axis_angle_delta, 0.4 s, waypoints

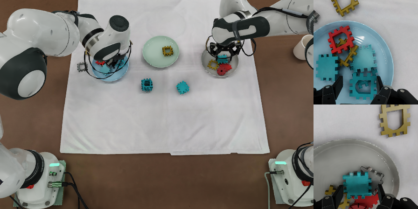R 518 -294 29, -19 -12 -97, -12 -98 15, 65. L 510 231 29, 14 19 -97, 76 -65 -2, 64. Camera -86 26 1031, 34 1 -94, -1 -100 -2

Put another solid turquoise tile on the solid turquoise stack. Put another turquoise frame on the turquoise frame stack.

right position: 0.9 0.4 -0.6; rotation: 0.28 -0.96 0.05 0.6; gripper: 3.0
left position: 0.5 -0.5 -0.5; rotation: -0.30 0.48 -0.82 1.2; gripper: 3.0
